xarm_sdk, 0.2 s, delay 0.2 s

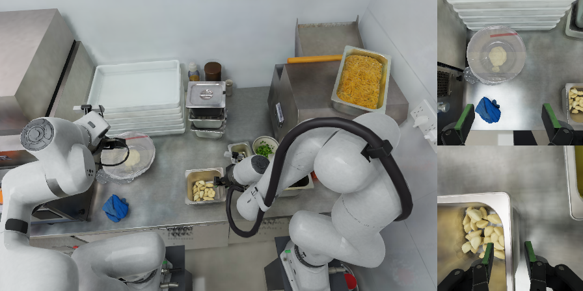R 305 -5 75, 20 37 -91, 0 -92 -38, 46. L 345 376 395, 47 1 -89, 0 -100 -1, 91. Camera -123 23 1099, 53 -3 -85, -8 -100 -2
right.set_servo_cartesian([305.0, -5.2, 75.2, -157.1, -10.7, -4.7])
right.set_gripper_position(429)
left.set_servo_cartesian([345.5, 376.3, 394.7, -179.5, -27.7, 0.0])
left.set_gripper_position(850)

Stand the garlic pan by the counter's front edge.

right.set_servo_cartesian([302.9, -5.8, 74.3, -157.6, -10.7, -4.1])
right.set_gripper_position(426)
